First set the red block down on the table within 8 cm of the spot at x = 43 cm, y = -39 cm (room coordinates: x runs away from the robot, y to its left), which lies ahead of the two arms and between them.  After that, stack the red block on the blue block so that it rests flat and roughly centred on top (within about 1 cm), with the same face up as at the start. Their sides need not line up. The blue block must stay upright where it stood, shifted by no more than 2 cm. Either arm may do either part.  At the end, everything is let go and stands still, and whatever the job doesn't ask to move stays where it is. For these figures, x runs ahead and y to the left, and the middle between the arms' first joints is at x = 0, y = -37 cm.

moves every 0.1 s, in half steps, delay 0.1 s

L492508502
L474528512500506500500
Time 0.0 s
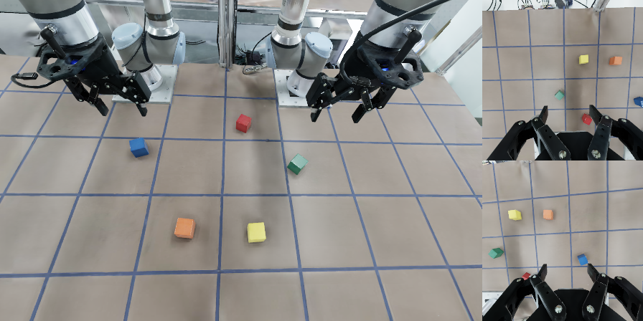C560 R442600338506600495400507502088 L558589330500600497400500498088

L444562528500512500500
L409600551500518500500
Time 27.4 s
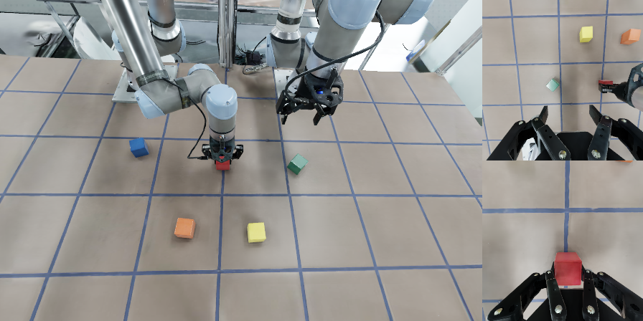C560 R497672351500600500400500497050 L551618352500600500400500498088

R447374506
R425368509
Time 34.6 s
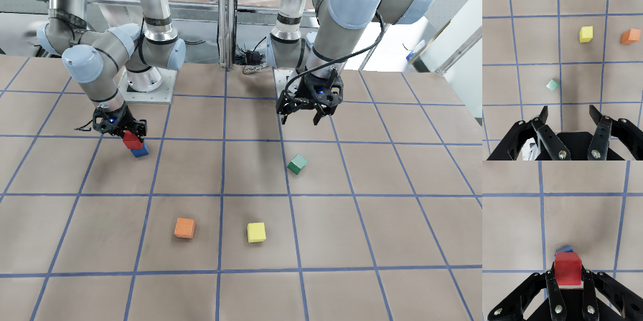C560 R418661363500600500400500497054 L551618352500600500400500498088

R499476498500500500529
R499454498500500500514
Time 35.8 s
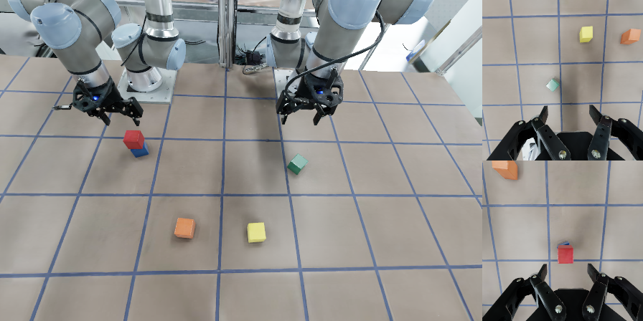C560 R417640363500600500400500497088 L551618352500600500400500498088

hold
hold
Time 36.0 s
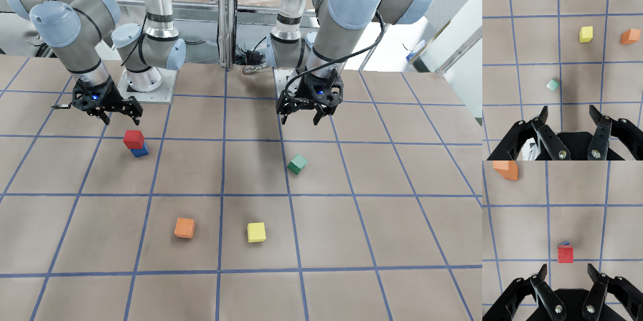C560 R417639363500600500400500497088 L551618352500600500400500498087

hold
hold
hold
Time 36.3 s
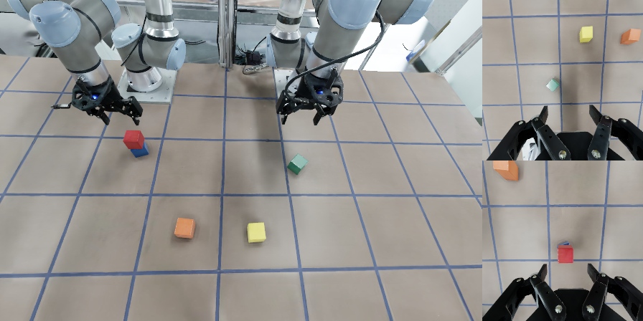C560 R417639363500600500400500497088 L551618352500600500400500498087

hold
hold
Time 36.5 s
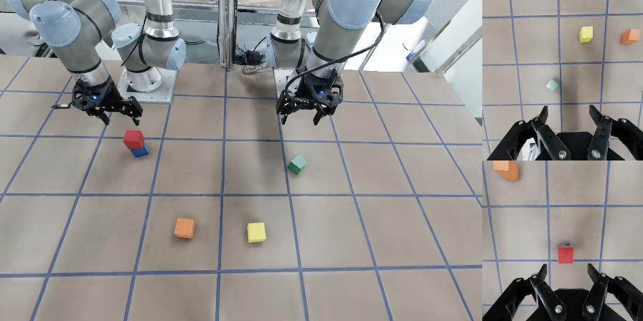C560 R417640363500600500400500497088 L551618352500600500400500498087

hold
hold
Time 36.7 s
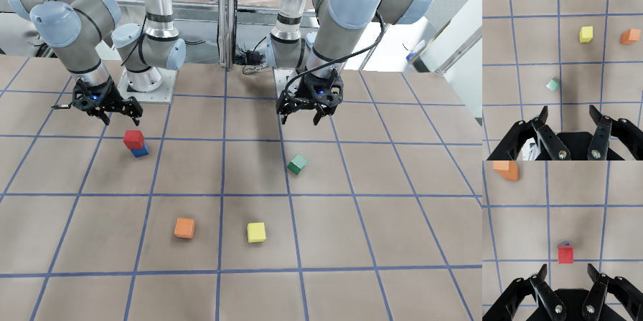C560 R417640363500600500400500497088 L551618352500600500400500498087

hold
hold
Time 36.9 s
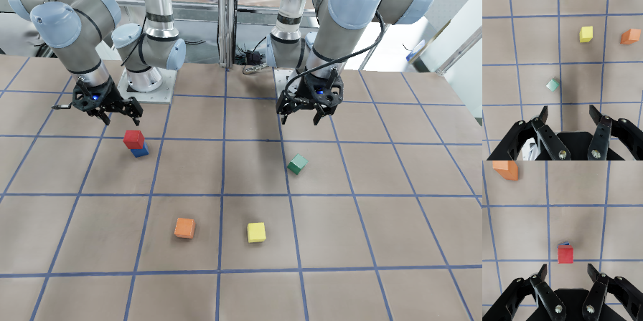C560 R417640363500600500400500497088 L551618352500600500400500498087

hold
hold
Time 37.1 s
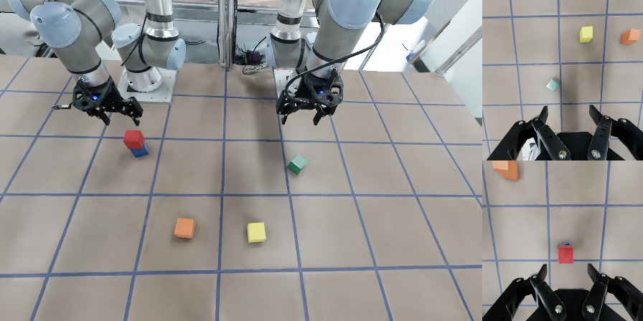C560 R417640363500600500400500497088 L551618352500600500400500498087

done
